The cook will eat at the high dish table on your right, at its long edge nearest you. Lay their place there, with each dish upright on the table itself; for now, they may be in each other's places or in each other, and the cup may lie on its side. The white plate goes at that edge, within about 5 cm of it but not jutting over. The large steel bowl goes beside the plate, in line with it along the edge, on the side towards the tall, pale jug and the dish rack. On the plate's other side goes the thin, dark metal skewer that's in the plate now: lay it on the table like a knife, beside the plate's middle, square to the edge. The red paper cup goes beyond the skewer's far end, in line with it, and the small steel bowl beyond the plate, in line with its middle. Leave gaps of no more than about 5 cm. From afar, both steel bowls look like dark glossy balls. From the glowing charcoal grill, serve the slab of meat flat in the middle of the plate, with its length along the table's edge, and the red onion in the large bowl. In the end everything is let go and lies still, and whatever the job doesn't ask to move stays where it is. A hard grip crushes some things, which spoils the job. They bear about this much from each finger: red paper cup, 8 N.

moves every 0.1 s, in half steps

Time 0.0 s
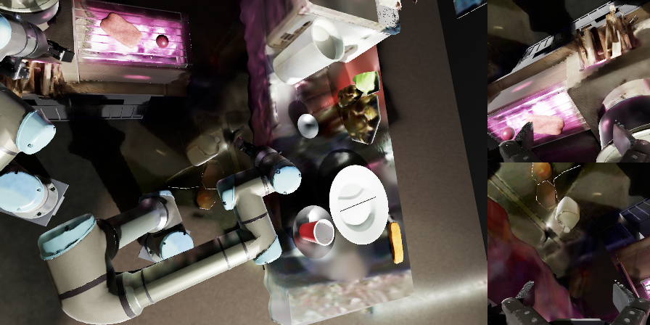C563 R609717308516588545407497537087 L461716363516587547405500532088

R503498498500504500500
R515492489498512497500
R533482477496524493500
R549468465496536489500
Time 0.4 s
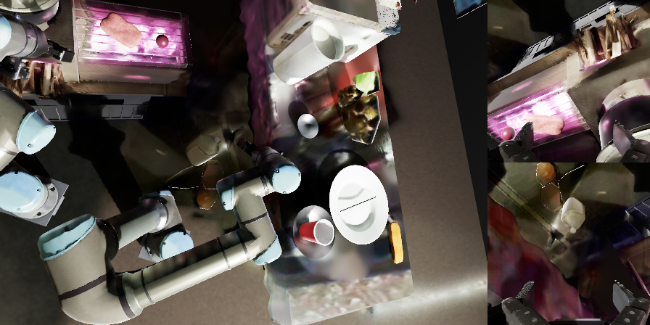C563 R613715306522588542411500546087 L461716363516587547405500532088

R561456454498548488500
R568444445500558484500
R573434438503564480500
R572422432508568477500
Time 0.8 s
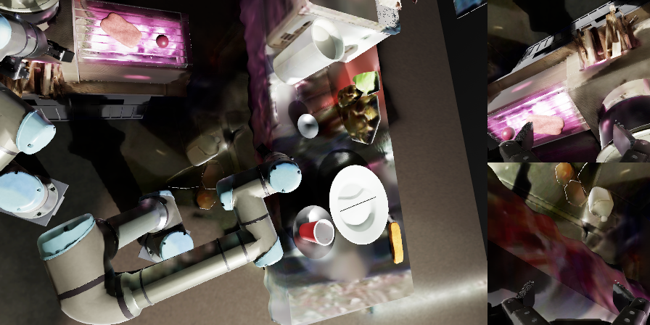C563 R625705296544585530434508574087 L461716363516587547405500532088

R570416428511568475500
R561410426517568474500
R552412429517562474500
R540416433520556475500
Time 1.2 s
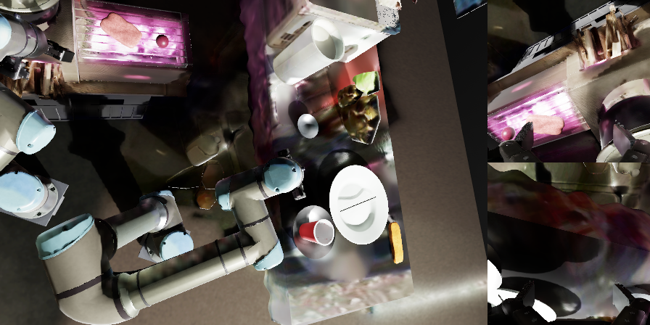C563 R636690283566574515470507595087 L461716363516587547405500532088

R532426443518546478500
R521440456515536482500
R512460473510522490500
R505482488506510494500
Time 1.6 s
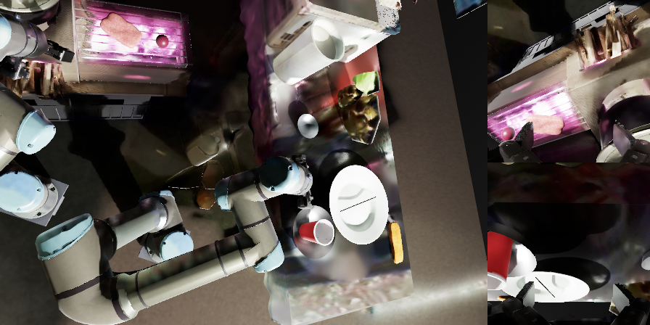C563 R639681276574566507490501600087 L461716363516587547405500532088

R502494496
hold
hold
hold
R505506484500510500500
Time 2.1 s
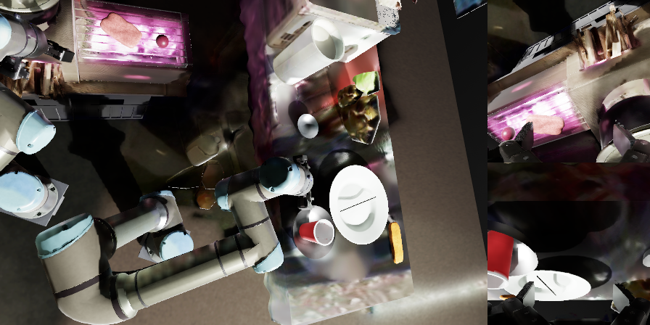C563 R640680276575566506492500600087 L461716363516587547405500532088

R513520442500532500500
R520536390499560498500
R519540358497576495500
R510532363497572490500
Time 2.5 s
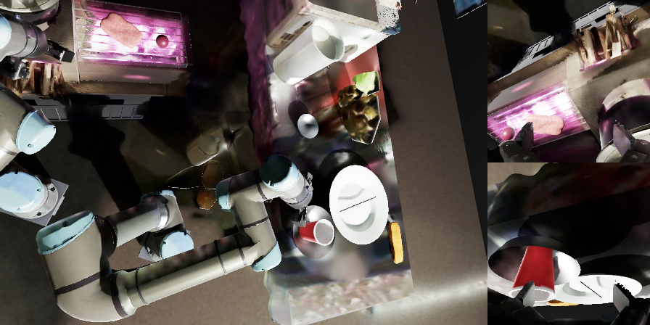C563 R643686257574564479527500596087 L461716363516587547405500532088

R501518401497552490500
R498508453499524494500
R499500487499508498500
hold
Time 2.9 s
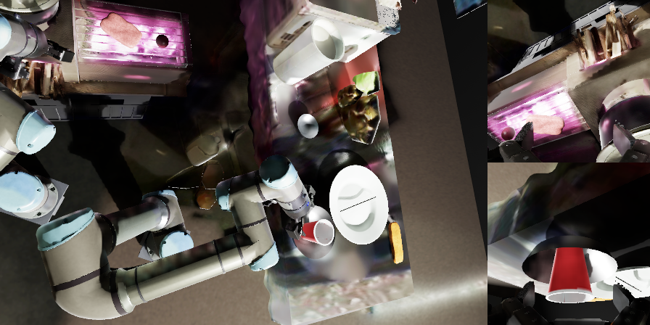C563 R643688248571562467543500590087 L461716363516587547405500532088

hold
hold
hold
R511508496
R539532487
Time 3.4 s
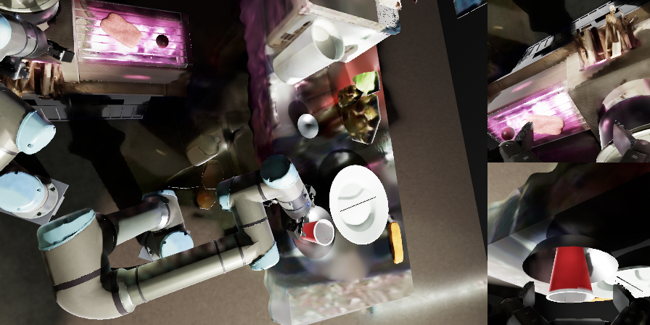C563 R643688248571561466543500590087 L461716363516587547405500532088

R570564474
R588582461
R583578455
R559554462
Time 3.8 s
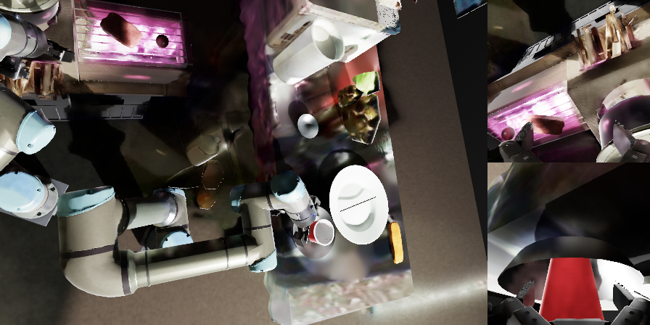C563 R658701241571561466543500590087 L461716363516587547405500532088

R529526481
R507508496
R499504503
hold
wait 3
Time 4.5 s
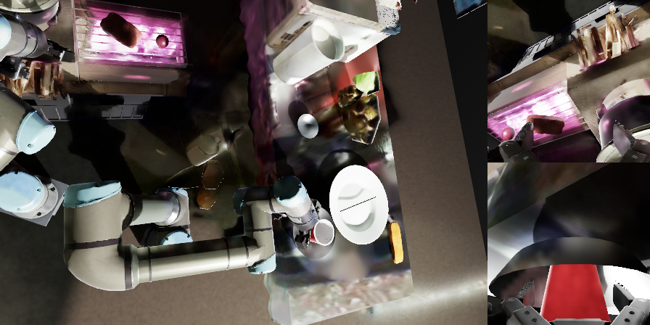C563 R660703239571561466543500590087 L461716363516587547405500532088

R500500500500500500485
R500498500500500500485
R500488500500500500485
R500476500
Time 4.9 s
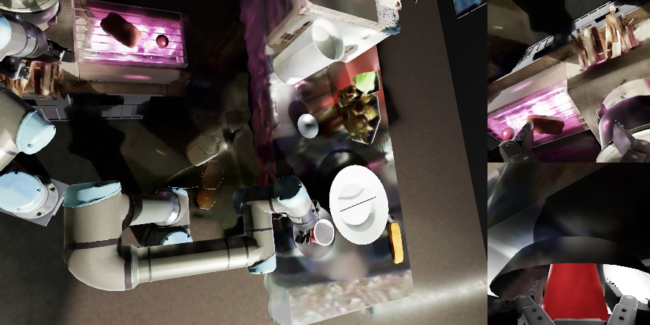C563 R660702239571562466543500590072 L461716363516587547405500532088

R501466502
R501466502
R502466499
R501466497
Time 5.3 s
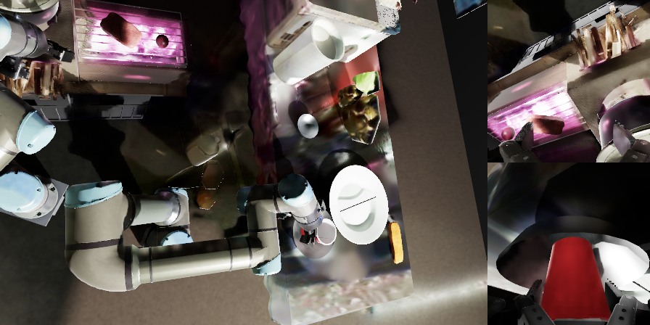C563 R660697239571562466543500590072 L461716363516587547405500532088

R501478497
R500478500
R500476500
R500466500
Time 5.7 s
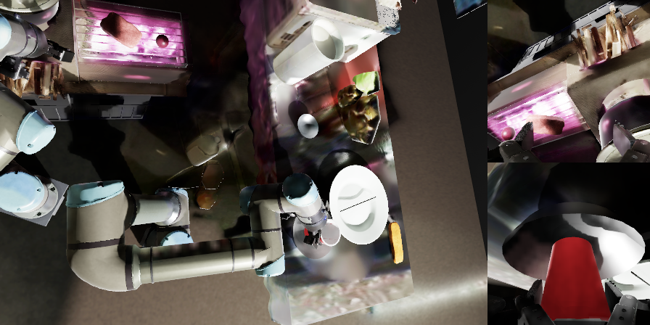C563 R660692239571561466543500590072 L461716363516587547405500532088

R502466499
R502466499
R502466499
R500468500
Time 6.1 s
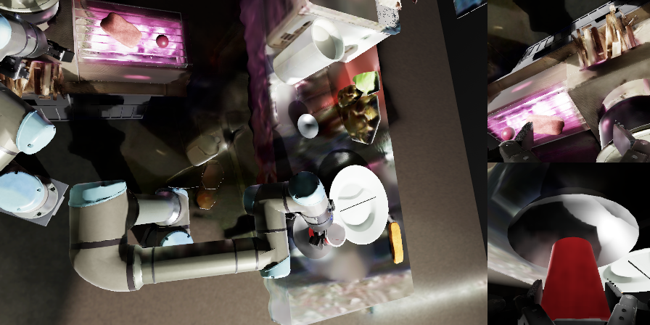C563 R660686239571561466543500590072 L461716363516587547405500532088

R500466500
R500478500
R503490501
hold
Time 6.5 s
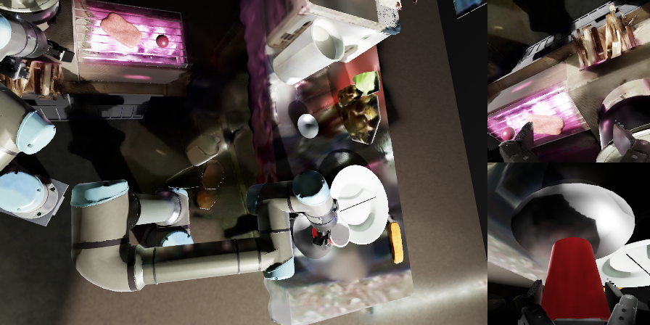C563 R660682239571562466543500590072 L461716363516587547405500532088

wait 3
R527496491
R602496465501500502500
R697500418
R765514359
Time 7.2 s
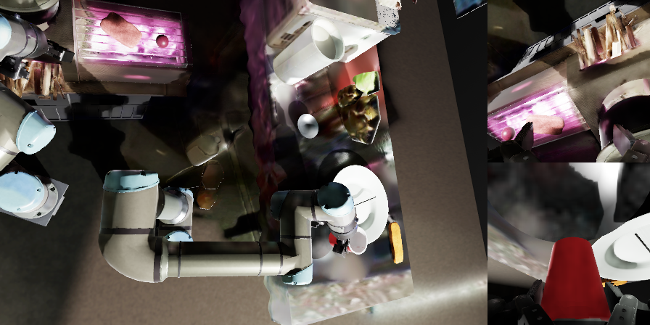C563 R682682230571562466543500590072 L461716363516587547405500532088

R681514390
R670526362
R652532350
R654536334
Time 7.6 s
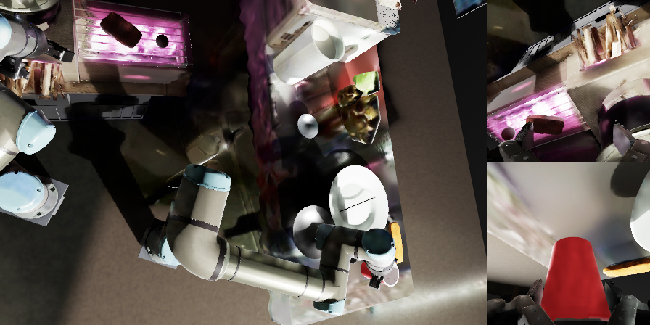C563 R716687203571562466543500590072 L461716363516587547405500532088

R567520420
R516504479
hold
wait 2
R500522500
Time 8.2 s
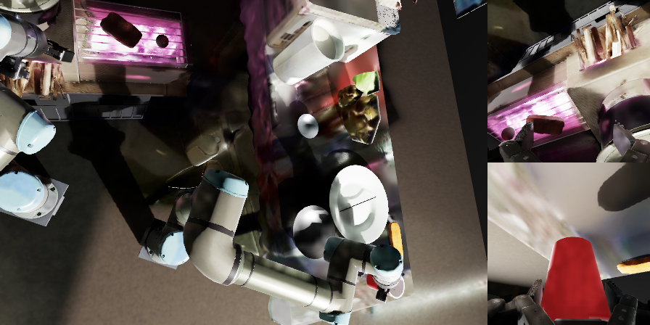C563 R721689197571562466543500590072 L461716363516587547405500532088

R500564500
R498582501
R498554501
R498516501
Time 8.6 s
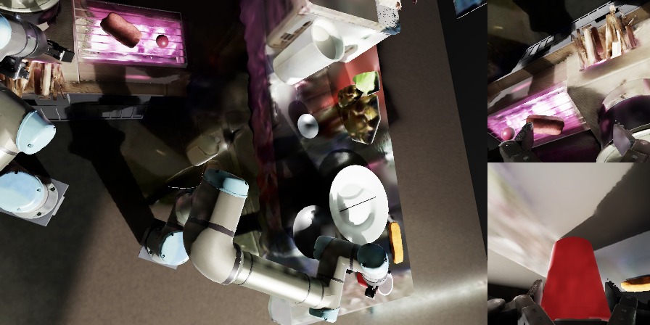C563 R721699197571562466543500590072 L461716363516587547405500532088

hold
hold
hold
R500500500499500498515
R500500500499500498515
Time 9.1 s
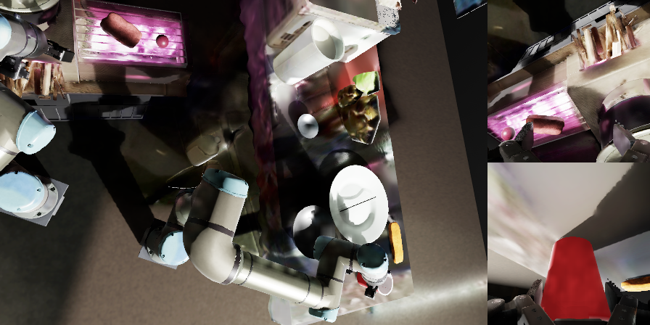C563 R721699197571562466543500590079 L461716363516587547405500532088

R491492505499500498515
R482484508
R483484507
R483486507
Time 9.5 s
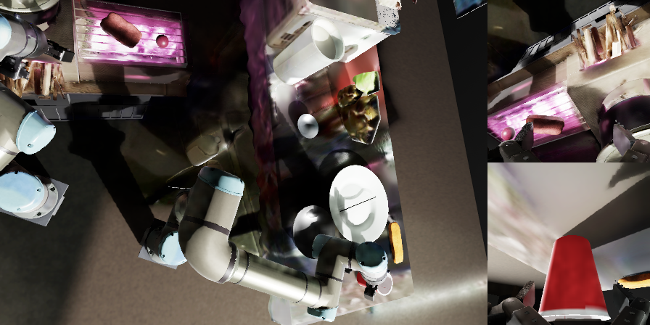C563 R718697198571562466543500590087 L461716363516587547405500532088

R483484507
R482482508
R482482505
R481480506
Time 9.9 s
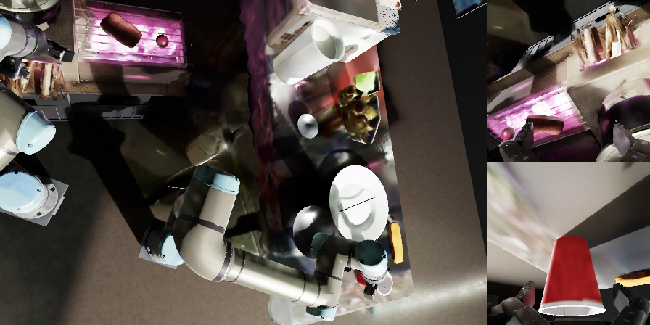C563 R715694200571562466543500590087 L461716363516587547405500532088

R482482505
R490490503
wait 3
R498500504499498503500
R494502522499496507500
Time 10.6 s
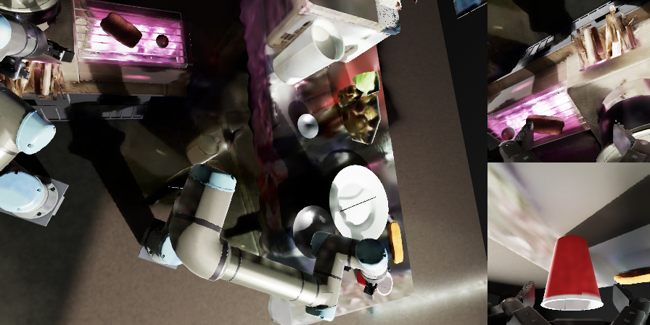C563 R713693201571562467542500591087 L461716363516587547405500532088

R487506546496490514500
R477508573496484521500
R463510592492478527500
R448510608489474534500
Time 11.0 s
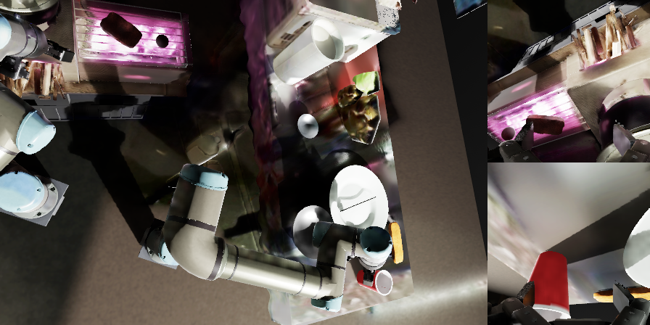C563 R710694212566569471534507594087 L461716363516587547405500532088

R432512619487470537500
R416510624483468539500
R400506623483464542500
R387502617478462542500
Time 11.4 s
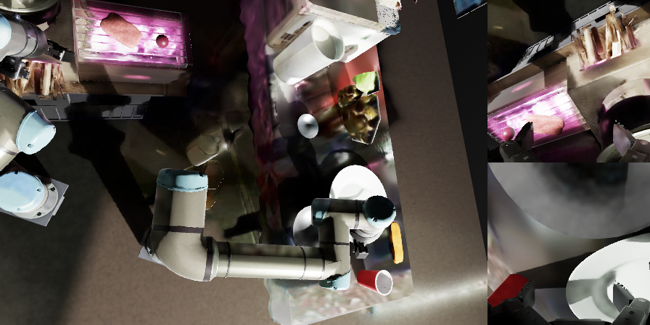C563 R693696237550583476508524597087 L461716363516587547405500532088

R376498605476458543500
R367496594475458542500
R364490577476458539500
R369486561477462536500
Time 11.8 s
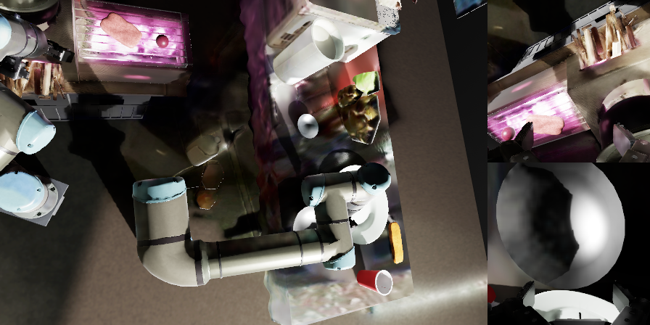C563 R672695252536590474479535591087 L461716363516587547405500532088

R378484544477464532500
R391484532479468528500
R409486522482472522500
R432488513487480517500
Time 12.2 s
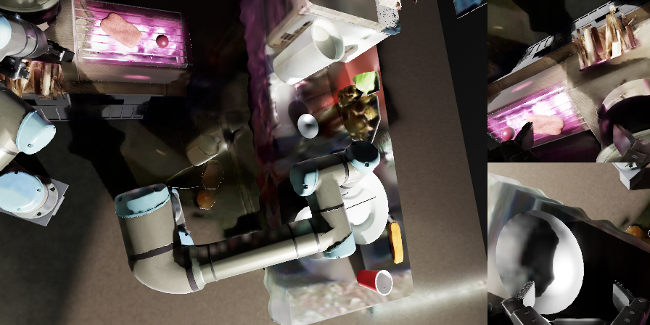C563 R651693259525592469454540579087 L461716363516587547405500532088

R458492508492488509500
R480496502496494505500
R496500500
hold
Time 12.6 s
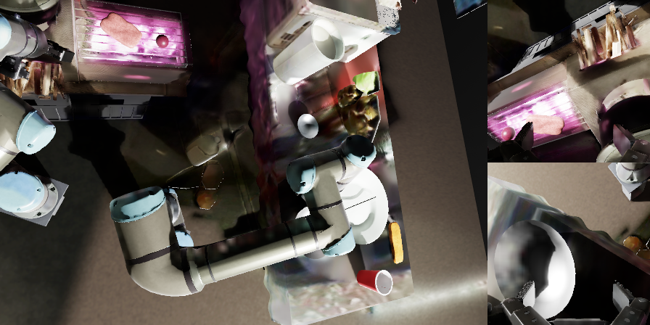C563 R646692260523591466448541575087 L461716363516587547405500532088

hold
hold
R508528491
R518578471
R519600461
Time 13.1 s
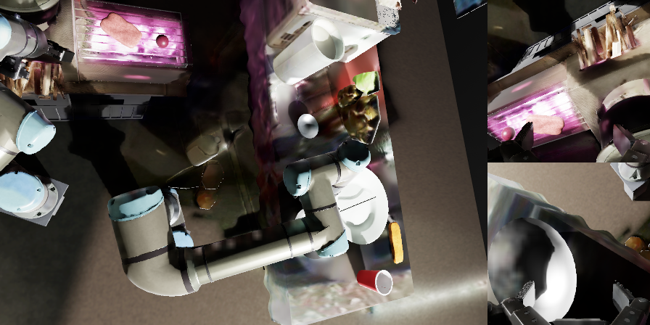C563 R648699257523591466448541575087 L461716363516587547405500532088

R509566476
R502520495
hold
hold
hold
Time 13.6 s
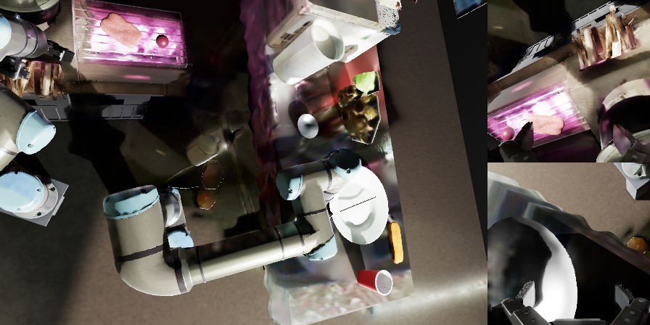C563 R649705255523591466448541575087 L461716363516587547405500532088

R500500500502500499460
R500500500500500500460
R500498500500500500460
R500500500500500500460
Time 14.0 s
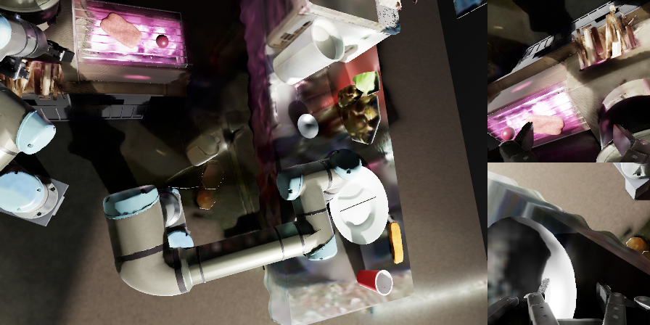C563 R648705255523591467448541575051 L461716363516587547405500532088

R502498499500500500460
R502498499500500500460
R500498500500500500465
R500498500500500500481
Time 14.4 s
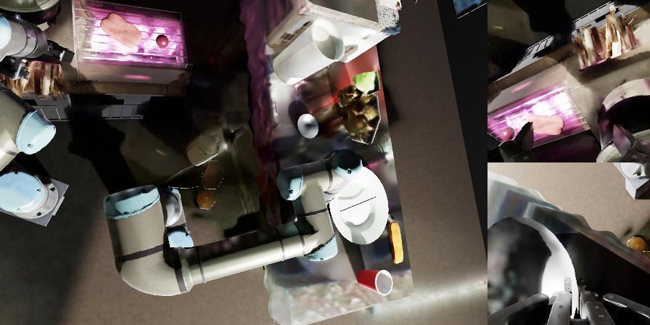C563 R649704255523591466448541575007 L461716363516587547405500532088

R500498500500500500493
hold
R500492500
R500486500
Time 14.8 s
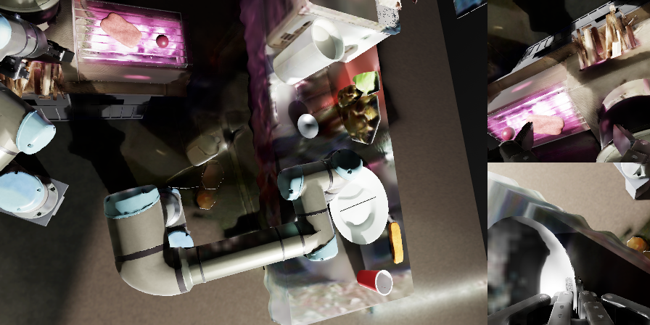C563 R649704255523591466448541575004 L461716363516587547405500532088

R500478500
R500478500
R500484500
R500492500
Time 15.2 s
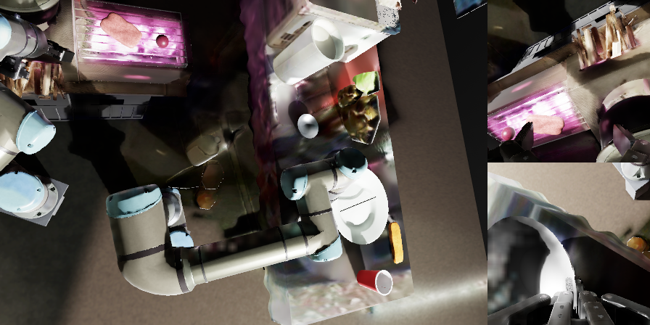C563 R649701255523591466448541575004 L461716363516587547405500532088

hold
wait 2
R510492522500498500496
R530472577499488498496
R551454655496478498496
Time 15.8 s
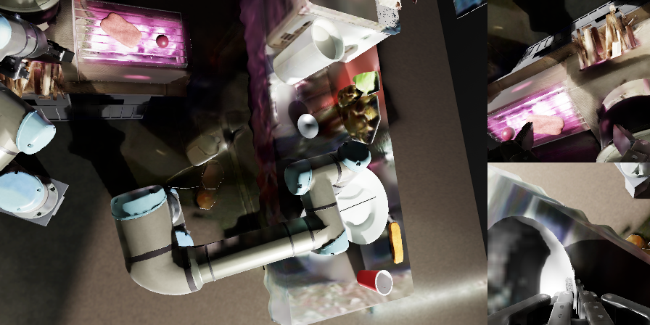C563 R652697263525591467445541573004 L461716363516587547405500532088

R553446723496468498496
R533458757495468496496
R506474742495470496496
R491490675496480498496
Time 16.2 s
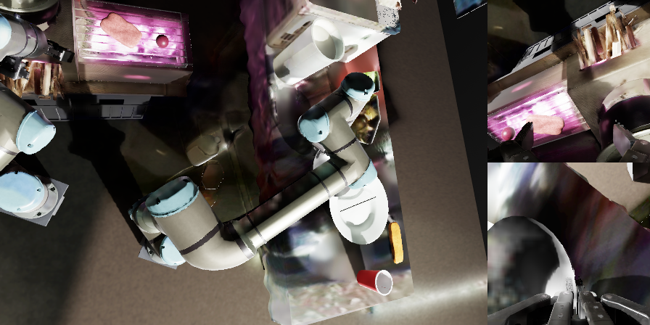C563 R657691302532590470434544561004 L461716363516587547405500532088

R494496582499490498496
R497500520
hold
hold
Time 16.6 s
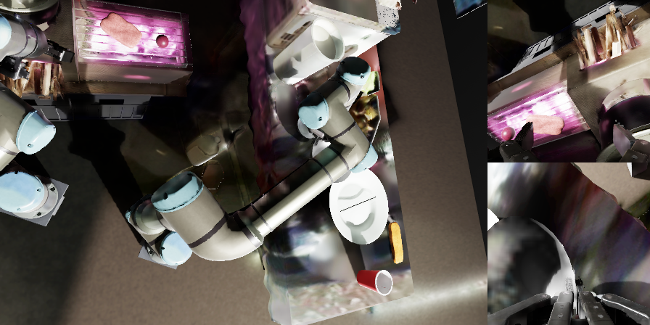C563 R656691312534590471432545558004 L461716363516587547405500532088

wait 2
R502516499
R503554501
R502588499
R500584496
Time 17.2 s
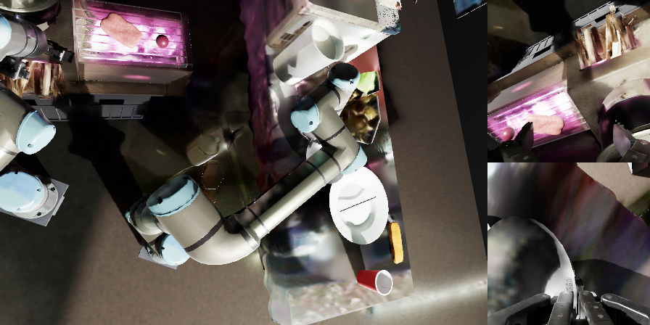C563 R656699312534589471432545558004 L461716363516587547405500532088

R500544496
R501512497
hold
hold
hold
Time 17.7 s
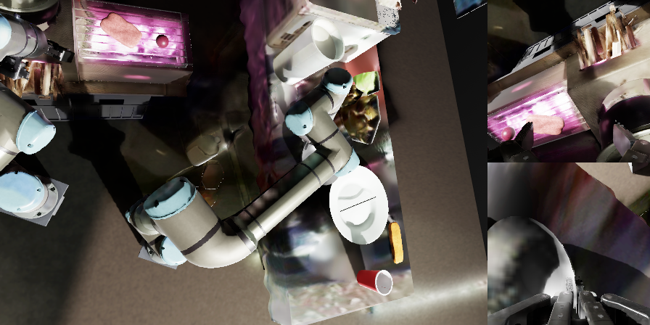C563 R656704312534589471432545558004 L461716363516587547405500532088

R500498500498500501540
R500498500500500500540
R498490504500500500540
R492484507500500500540
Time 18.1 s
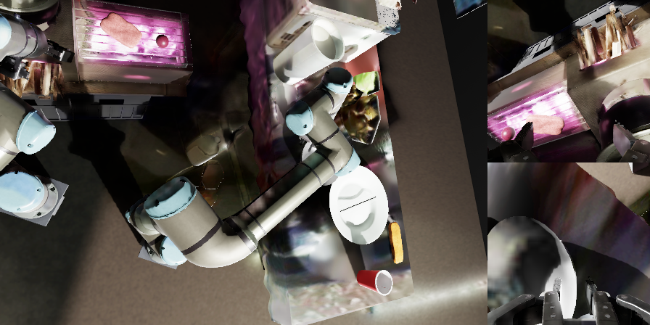C563 R656703312534589471432545558036 L461716363516587547405500532088

R489474509500500500540
R490476510500500500540
R492474509500500500533
R490474510498500501521
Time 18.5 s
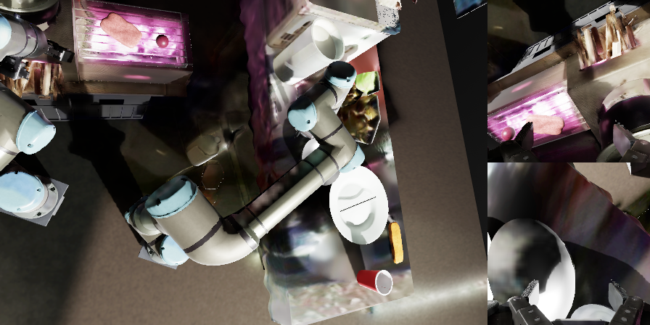C563 R654699313534589471432545558080 L461716363516587547405500532088

R489474509500500500508
R489476509
R494484506
R496492505
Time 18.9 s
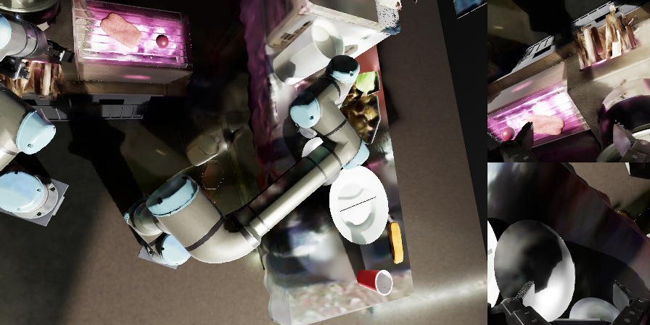C563 R653695314535589471432545558088 L461716363516587547405500532088

hold
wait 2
R510500501502500503500
R540496502508502509500
R583492501519504517500
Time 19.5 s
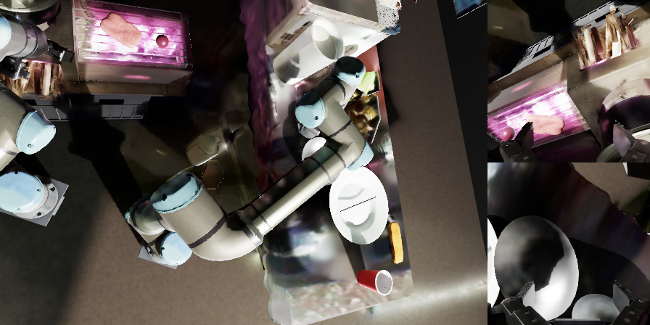C563 R655694315533590472431543559088 L461716363516587547405500532088

R629484496530506520500
R666476484539504519500
R696468465546502516500
R711460442549500509500
